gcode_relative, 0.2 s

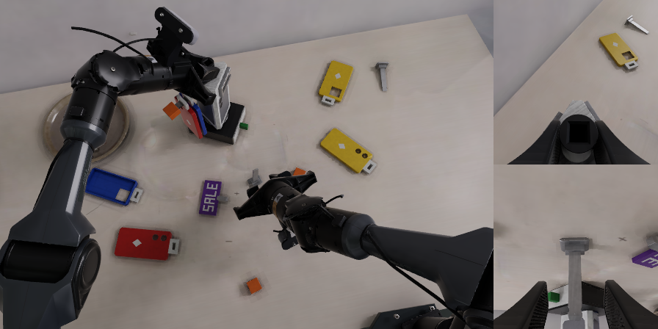R 342 -71 71, 59 15 -79, -25 97 0, 40. L 546 -6 212, 40 -69 -60, -87 -50 0, 24. Camera 116 11 764, 37 -8 -92, -21 -98 0

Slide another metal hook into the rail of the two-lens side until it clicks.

T1 G91 G1 X0.0 Y0.0 Z0.0 A0.0 B0.0 C0.0 S41.1
T2 G91 G1 X-0.1 Y-0.2 Z-0.5 A-0.3 B0.0 C0.2 S0.0
